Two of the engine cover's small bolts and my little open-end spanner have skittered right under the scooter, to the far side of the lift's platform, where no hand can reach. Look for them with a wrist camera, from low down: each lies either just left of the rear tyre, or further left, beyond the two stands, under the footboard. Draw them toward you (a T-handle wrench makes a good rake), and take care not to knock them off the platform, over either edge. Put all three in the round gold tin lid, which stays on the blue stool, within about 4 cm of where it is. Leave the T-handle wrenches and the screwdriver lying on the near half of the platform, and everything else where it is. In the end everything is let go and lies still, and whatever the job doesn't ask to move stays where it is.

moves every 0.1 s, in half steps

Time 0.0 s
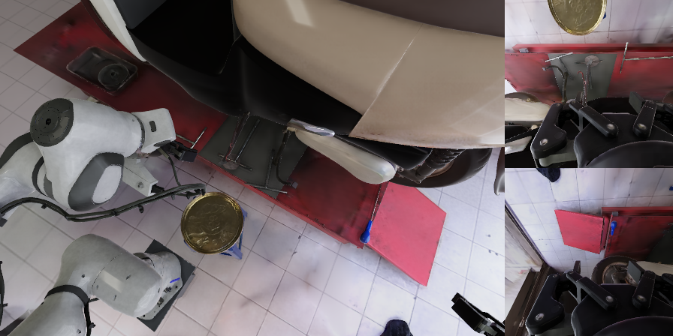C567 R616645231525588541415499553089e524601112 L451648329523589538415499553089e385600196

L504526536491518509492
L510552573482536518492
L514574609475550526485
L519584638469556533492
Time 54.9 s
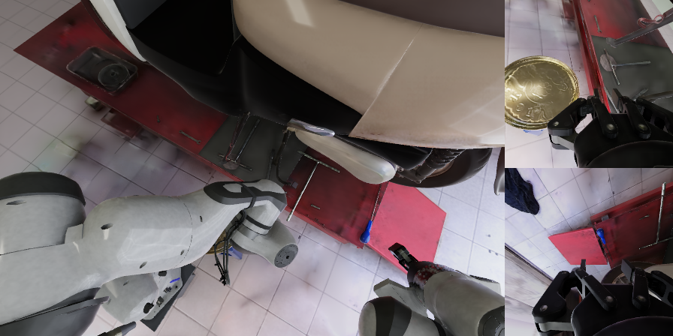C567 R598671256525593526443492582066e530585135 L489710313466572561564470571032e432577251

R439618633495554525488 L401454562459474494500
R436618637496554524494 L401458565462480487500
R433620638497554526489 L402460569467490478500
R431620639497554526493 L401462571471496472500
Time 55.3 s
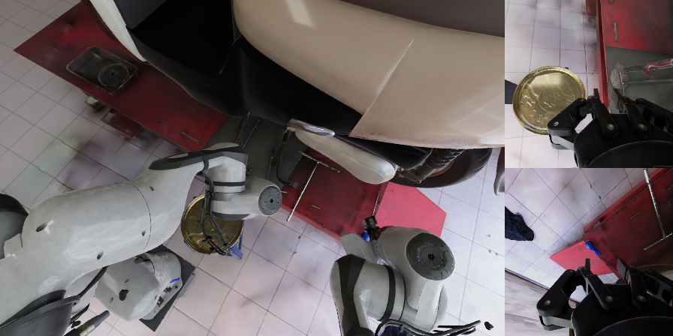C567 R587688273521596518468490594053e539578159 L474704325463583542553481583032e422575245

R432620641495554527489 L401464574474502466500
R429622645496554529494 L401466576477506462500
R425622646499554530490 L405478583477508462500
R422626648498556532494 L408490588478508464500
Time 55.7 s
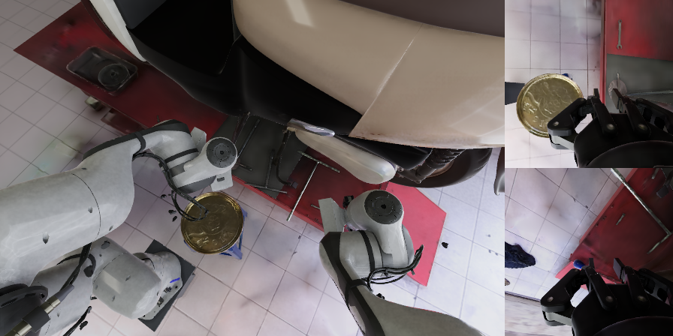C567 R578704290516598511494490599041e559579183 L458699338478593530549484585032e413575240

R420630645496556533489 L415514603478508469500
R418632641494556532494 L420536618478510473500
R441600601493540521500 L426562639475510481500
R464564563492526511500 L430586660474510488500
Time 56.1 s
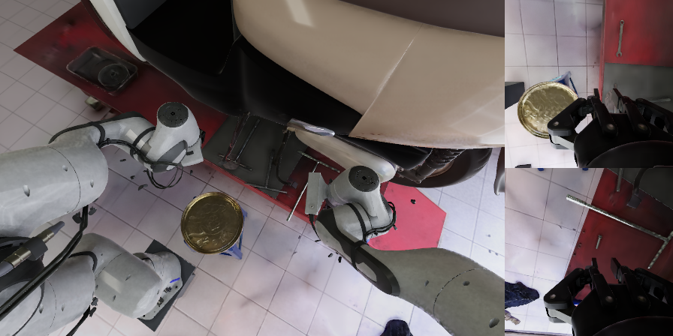C567 R567721307503600508518492598032e578590204 L444702352494598519550486586032e411576249

R486528531495514503500 L432604674474510493500
R500502513496508497500 L435616684476512496500
R503492505497504495500 L434620691476512496500
R502494499497504495500 L428622692474512497500
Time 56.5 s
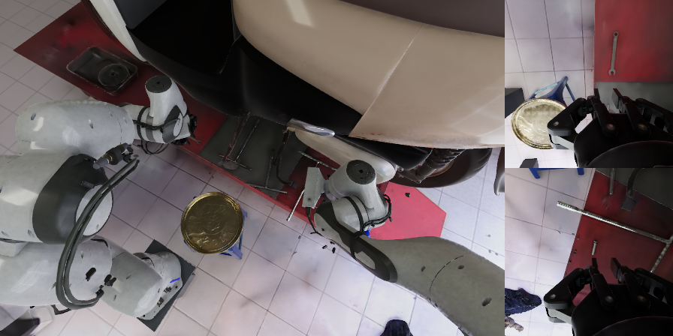C567 R566723311502600507522493597032e581594209 L434714374500600508552493585032e422580274

R500496496 L446594643479510499500
R500498496 L471564595485508501500
R502498495 L498536550491506500500
R504498496 L511514526495504498500
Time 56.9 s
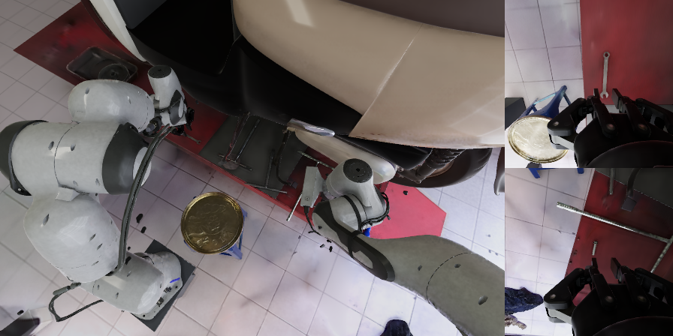C567 R566723310503600506523494597032e580594209 L428724388498600502555499584032e428589291

R504496496 L509504513496502496500
R503496496 L504502509
R500498496 L499504507
R498500496 L498506505
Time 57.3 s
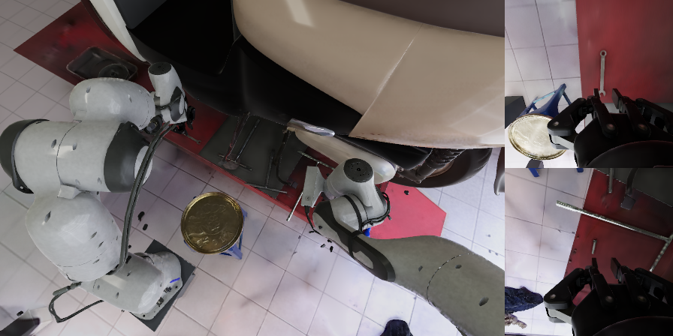C567 R566723311504600506523493597032e580594209 L429723389500600500555500583032e428590292

R498500496 L499508503
R498502496 L501506502
R498502496
hold
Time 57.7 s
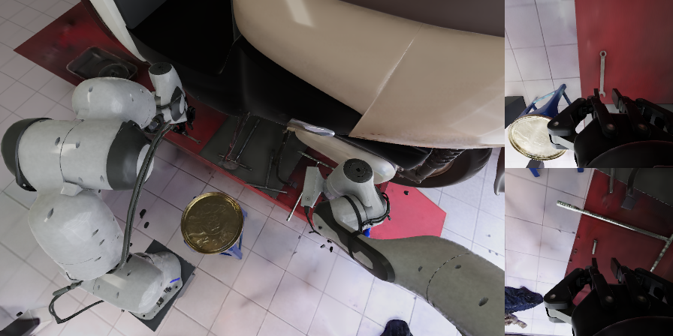C567 R566723310504600506523494597032e580594209 L429725389500600500555500583032e428591293

hold
hold
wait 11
R498526496501510502494 L492520506501498502494
R496550491501520502494 L484540512501494502494
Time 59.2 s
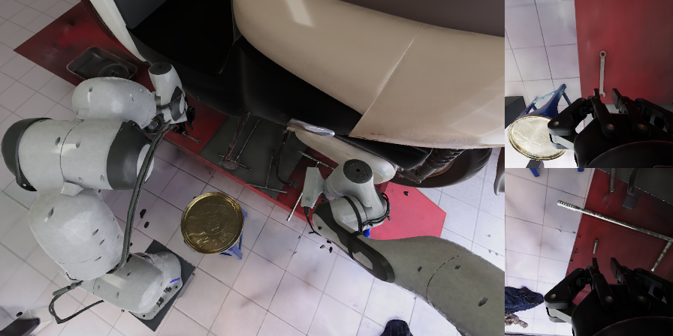C567 R567724309504600505525494597029e580594209 L428725389500600500555500584028e428591294

R494572492501526502495 L480564519501492502495
R489586496504526503500 L478584524503492501500
R488584504504520503500 L485588528503494501500
R490580507502514504500 L492586529
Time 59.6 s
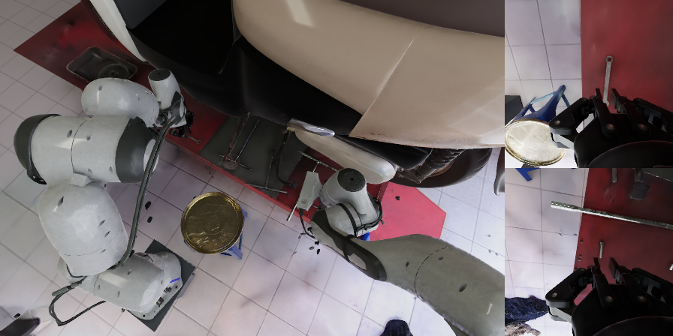C567 R566733307505600505536494593026e579596212 L425733389500600498551501586025e428595298

R494566510502508504500 L497570526
R495552513502506504500 L501556524
R495538518 L502540521
R495528521 L502528521
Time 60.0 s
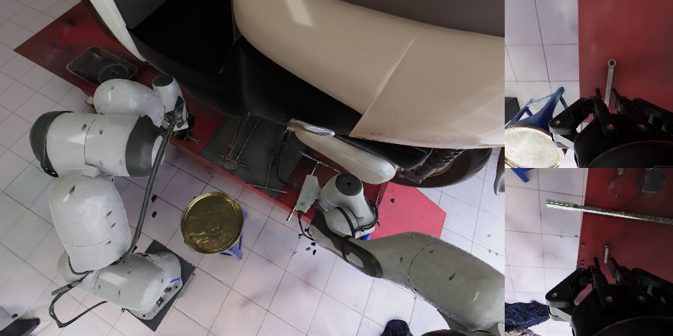C567 R566739306504600505539494592026e580599215 L425740390500600498551502586025e429598303

R495522521 L501522520
R494520519 L500518518
R495520518 L499518516
R495520518 L501518515
R495518518 L501518515
R493518517 L501518515
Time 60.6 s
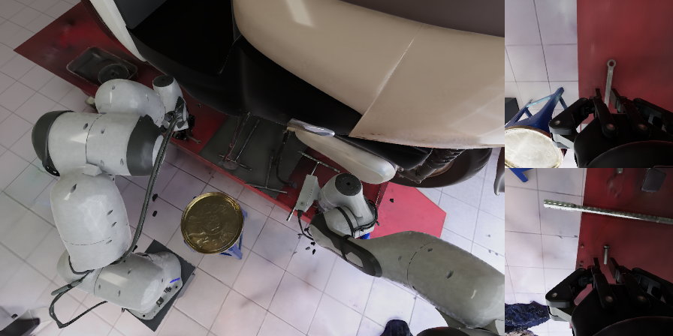C567 R566740306504600505539494592026e580600216 L425741391500600498551502586025e429599303

R493518517 L501516515
R493518517 L500516513
R494516514503500501496 L500512509
R496512511 L501506506
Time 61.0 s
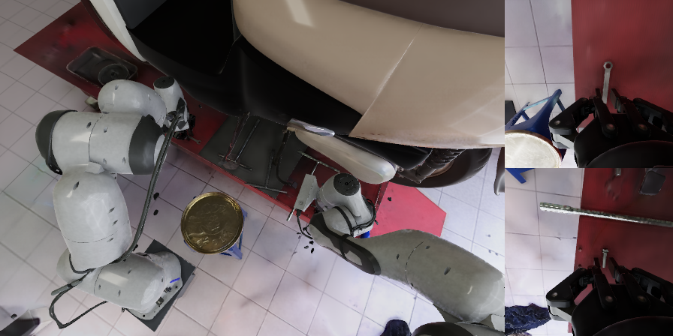C567 R566742308504600506539493592023e580601217 L425742392500600500551500586025e429600304

R499506507500500500489 L499504503500500500496
R501502502500500500491
R501502497500500500484 L499504498500500500488
R500502496500500500490 L498504496500500500491
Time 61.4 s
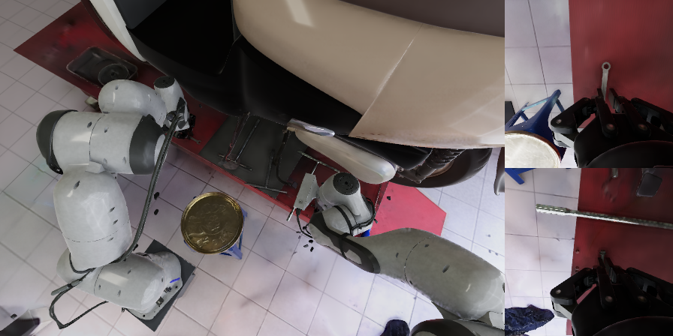C567 R565742309503600506539493592007e581602218 L425742393500600501551499586016e429600305

R500502496500500500490 L497504495500500500483
R500500496 L497504495498498501490
R500490496 L496502493498498501489
R499480494 L498502492498498501491
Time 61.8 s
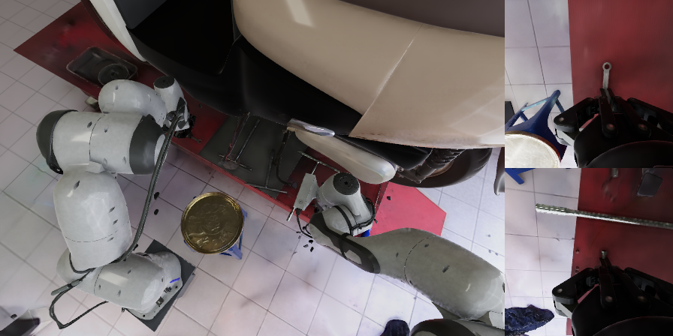C567 R565742309503600506539493592004e580602218 L425742393500600501551499586009e429601305

R496460487 L498492492498498501491
R493438481 L497482490498498501491
R483414466 L493460486
R479396448 L489440479
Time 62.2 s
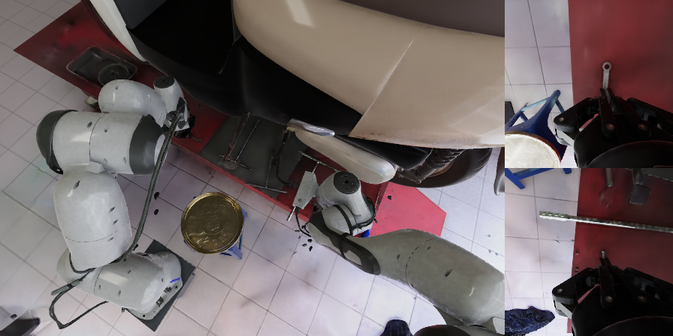C567 R563737310502600508541492591004e579599216 L425742393500600501551499586009e429600304

R486412445 L482414464
R498436447494496496496 L477392449
R506462454494496496496 L482402451
R508478462492496497496 L489422456
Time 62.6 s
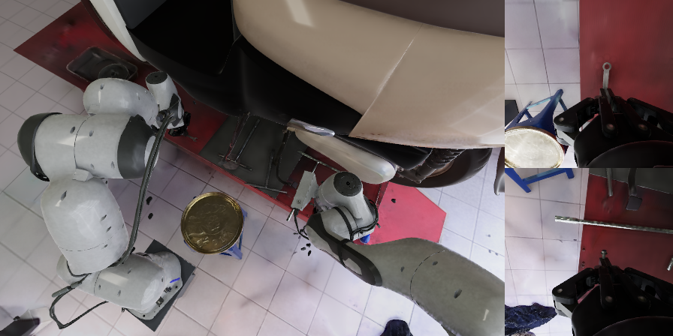C567 R561730307503600509541491591004e576594210 L422734391501600501551498586009e427595299

R507484470493496499496 L497446463
R507482474493496499496 L501464470
R505482479 L502472481
R504484485 L504478491
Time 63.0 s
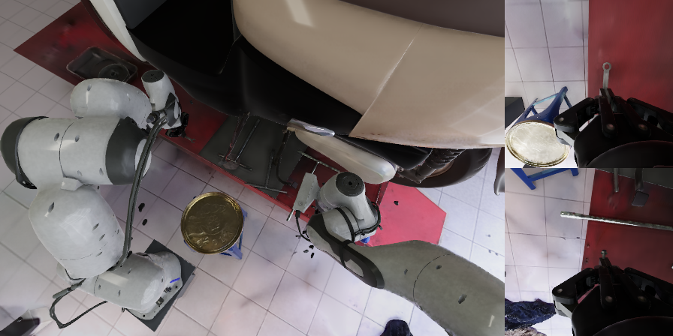C567 R562729304503600506539493592004e576592209 L422730387500600500551500586009e426592295

R500488491 L504486498
R498496496 L502494504
L500500504
R499504503 L498504505
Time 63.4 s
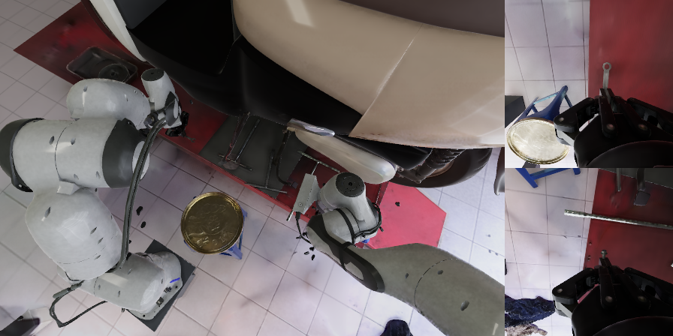C567 R562728303504600505539493592004e576591207 L422728387500600500551500586009e426591294

R500504504 L498504505
R500504504 L500504504
R500504504 L500504504
R500504504 L500504504
R500504504 L500504504
R500504504 L500504504
R500504504 L500504504
R500504504 L500504504
R500504504 L500504504
R500502504 L500502504
R499502507 L501502506
R499500507 L500500504
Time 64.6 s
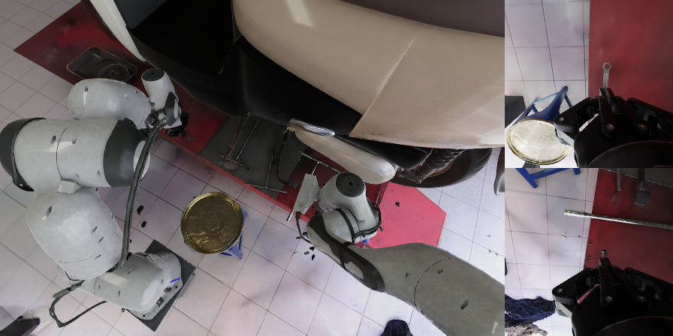C567 R562728303504600505539494592004e576591208 L422728387500600500551500586009e426591294

R500500504
hold
hold
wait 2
L512506443496500502491
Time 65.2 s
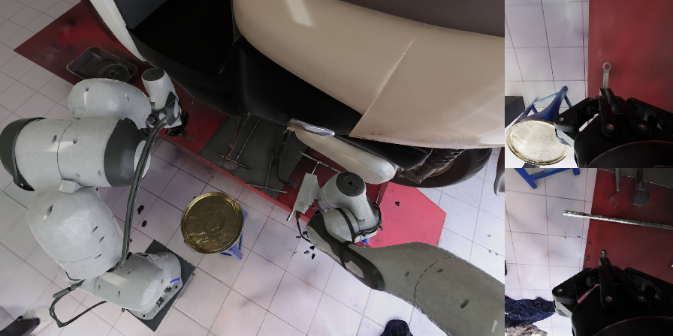C567 R562728303504600505539494592004e576592208 L422729387500600500551500586009e426591294

L524512387493500504491
L536516335489500505491
L542510305490500507491
L544504295494500505491
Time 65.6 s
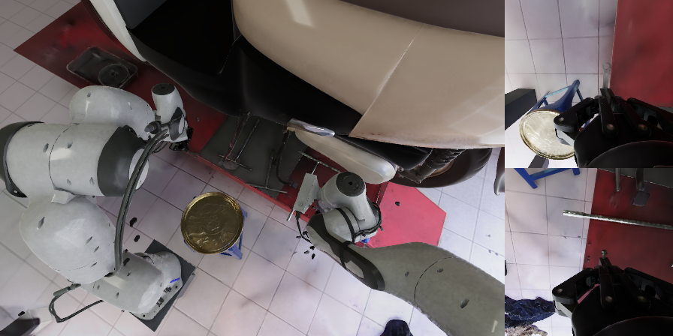C567 R562728303504600505539494592004e576592208 L426734367495599491551510586009e427587289

L542500292496500504491
L554504299495500503491
L567508306495500503491
L589516320495500503491
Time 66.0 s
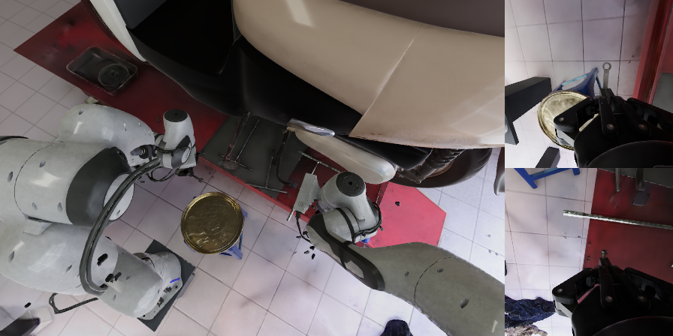C567 R562728303504600505539494592004e576592208 L434737340490598484550518585009e427582278

L606522331495500503491
L615528340495500503491
L618534346495500503491
L619536347495498503491
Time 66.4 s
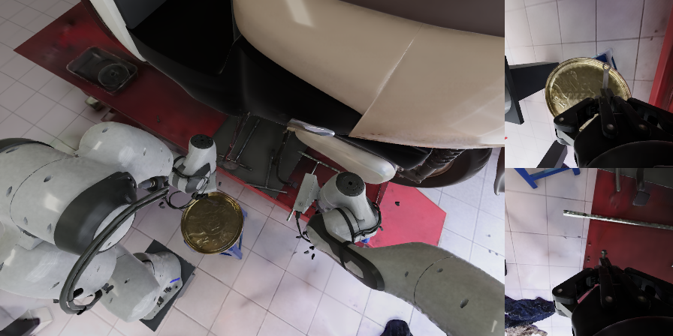C567 R562728303504600505539494592004e576592208 L452741316486597479550525583009e431581273

L619540347492496502491
L581552393494496501491
L541564439
L509564478
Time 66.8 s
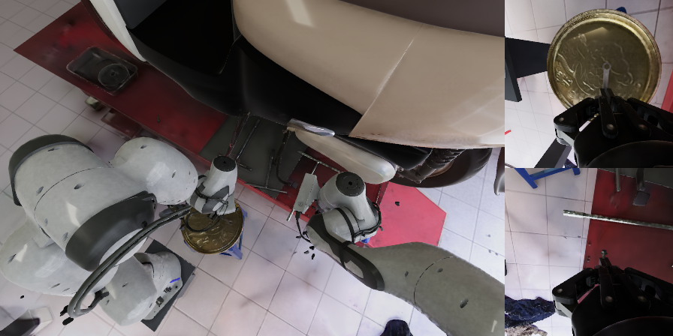C567 R562728303504600505539494592004e576592208 L464747300484596476550529582009e439583273

L498558496
L500546500
L504534503
L505522502
